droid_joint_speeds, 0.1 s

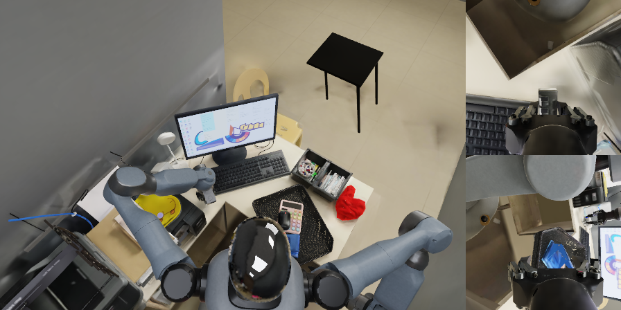R joints -134 -28 -14 123 -26 -29 76, 104 -262 108, 55 64 -54, 45 32 84, 80. L joints 135 50 -73 -102 7 -1 50, 454 219 43, 13 6 -99, -44 90 0, 37. Camera -118 44 1400, 52 3 -85, 5 -100 -1

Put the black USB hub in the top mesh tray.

[0.00, 0.00, 0.00, 0.00, 0.00, 0.00, 0.00, 0.22, -0.14, -0.05, -0.02, -0.08, -0.06, -0.05, 0.10, 0.80]
